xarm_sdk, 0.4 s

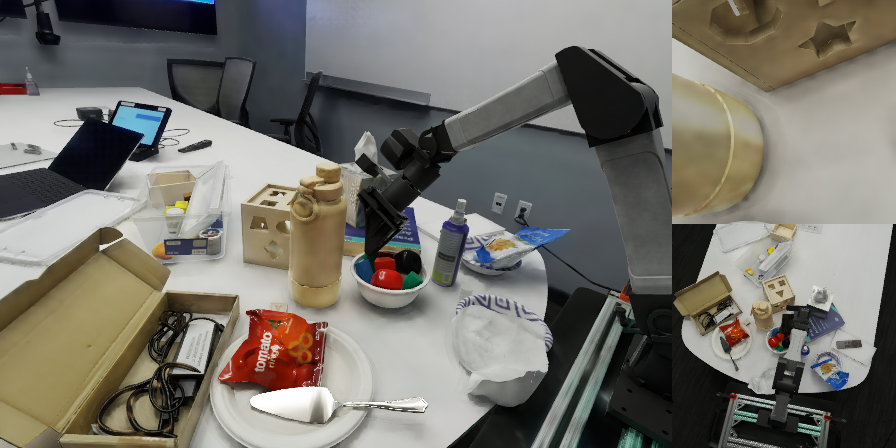R 451 62 75, 39 51 -77, 32 -86 -41, 36. Camera 74 569 429, 62 -65 -44, -70 -71 7
arm.set_servo_cartesian([451.2, 62.0, 75.4, -152.0, -29.9, 5.4])
arm.set_gripper_position(416)

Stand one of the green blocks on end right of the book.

arm.set_servo_cartesian([450.4, 62.1, 72.8, -152.0, -30.0, 5.5])
arm.set_gripper_position(417)
